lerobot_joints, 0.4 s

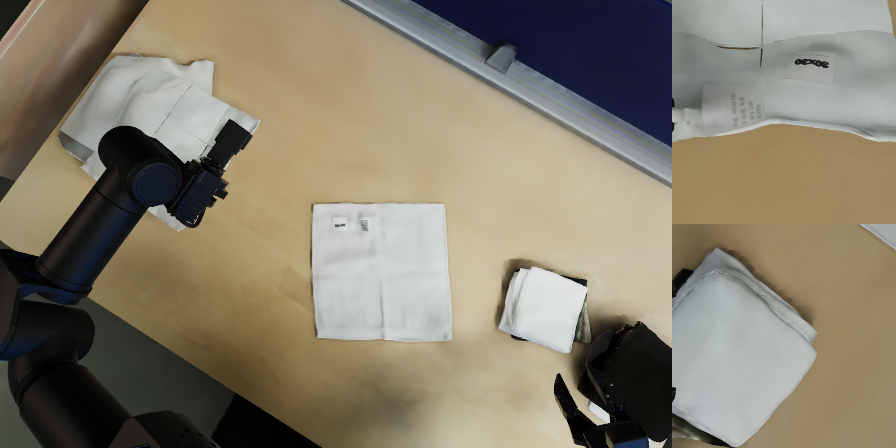R joints 30 -41 -18 -144 1 54 47, 377 -285 164, 55 35 -76, 72 -65 22, 50. L joints -3 64 5 -100 96 88 50, 342 523 105, 18 28 -94, -4 -96 -29, 9. Camera 296 193 1015, 11 6 -99, 52 -86 0
{"right_j1.pos": 29.5, "right_j2.pos": -40.8, "right_j3.pos": -17.5, "right_j4.pos": -144.2, "right_j5.pos": 0.9, "right_j6.pos": 54.3, "right_j7.pos": 46.5, "right_grip.pos": 46, "left_j1.pos": -2.7, "left_j2.pos": 63.6, "left_j3.pos": 4.7, "left_j4.pos": -100.1, "left_j5.pos": 96.0, "left_j6.pos": 87.8, "left_j7.pos": 49.6, "left_grip.pos": 8}

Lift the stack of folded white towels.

{"right_j1.pos": 26.2, "right_j2.pos": -50.0, "right_j3.pos": -10.9, "right_j4.pos": -140.9, "right_j5.pos": 2.5, "right_j6.pos": 50.6, "right_j7.pos": 48.4, "right_grip.pos": 46, "left_j1.pos": -10.5, "left_j2.pos": 64.9, "left_j3.pos": -8.6, "left_j4.pos": -99.3, "left_j5.pos": 118.0, "left_j6.pos": 78.4, "left_j7.pos": 72.5, "left_grip.pos": 0}
